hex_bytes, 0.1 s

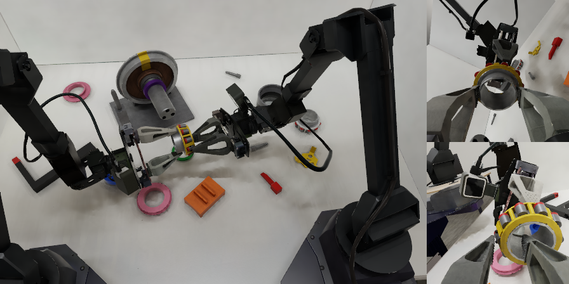R -45 570 383, -93 -1 -37, -36 28 89, 27. L -94 573 387, 92 1 39, 18 87 -46, 50. Camera 715, -1 83 56, 100 1 0

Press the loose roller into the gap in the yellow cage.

7F57FF8027FC7FC7B19E9800800800800800800E67
